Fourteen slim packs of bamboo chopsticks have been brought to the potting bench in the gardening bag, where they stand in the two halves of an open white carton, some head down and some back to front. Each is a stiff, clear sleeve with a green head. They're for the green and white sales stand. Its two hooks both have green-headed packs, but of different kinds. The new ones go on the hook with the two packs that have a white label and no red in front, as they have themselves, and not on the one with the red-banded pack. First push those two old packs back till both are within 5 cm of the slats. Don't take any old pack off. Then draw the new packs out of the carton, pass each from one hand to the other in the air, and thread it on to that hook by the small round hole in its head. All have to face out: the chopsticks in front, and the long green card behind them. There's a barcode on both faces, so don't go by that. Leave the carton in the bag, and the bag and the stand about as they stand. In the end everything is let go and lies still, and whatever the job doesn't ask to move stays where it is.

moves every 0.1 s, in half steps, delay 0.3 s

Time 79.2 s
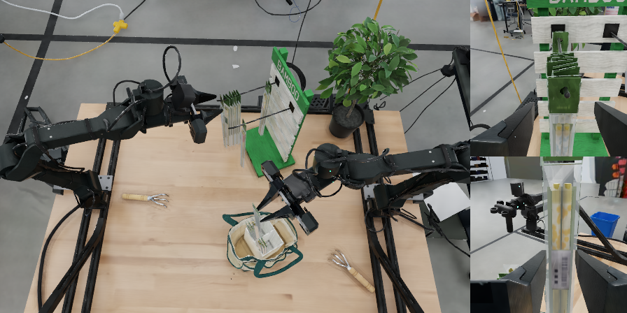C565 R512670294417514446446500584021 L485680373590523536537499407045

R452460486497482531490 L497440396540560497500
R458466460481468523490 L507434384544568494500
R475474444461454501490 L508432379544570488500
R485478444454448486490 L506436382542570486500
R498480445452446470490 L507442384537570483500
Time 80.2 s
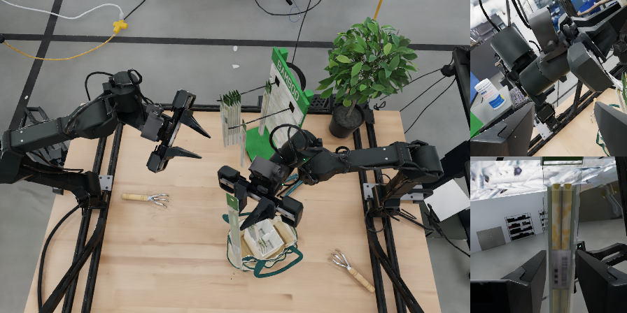C565 R500649281452479415414531541021 L484651322585508447453555431045

R500484471484456446490 L480454402518560469500
R498486474488458445490 L476456403516560470500
R497488478491464451490 L479462417512552471500
R496492480495468458490 L477466427508546474500
R497494486496480474490 L486480456504528483500
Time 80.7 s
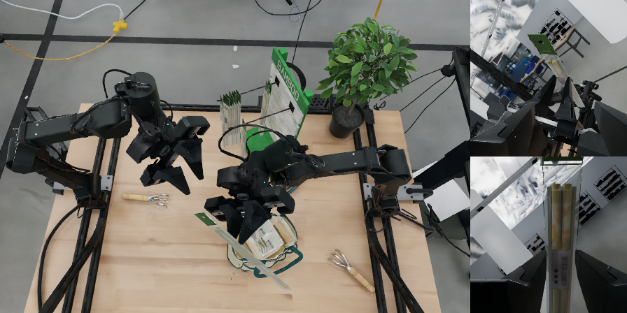C565 R500646273478478405431573499021 L481638296547503412443577472045

R500496492499490486490 L492490475504514491500
R502498498 L499496494
hold
hold
hold
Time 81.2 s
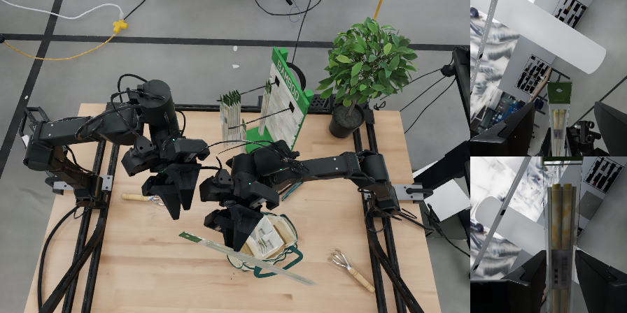C565 R499645270488478403450585486021 L477633285526502403450586488045

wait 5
L506502492500500500491
L508502482500500500491
L517504465500500500494
L523504456
L519502459
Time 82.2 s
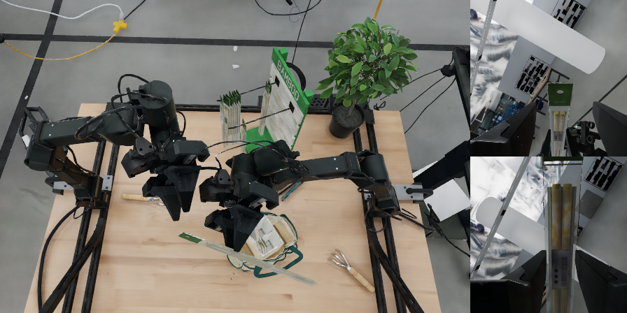C565 R499645270489478403450586486021 L478633283526502403450586488037

L515502466
L507502478500502500476
L503502487500502500476
L501500496500500500485
L502500498500500500490
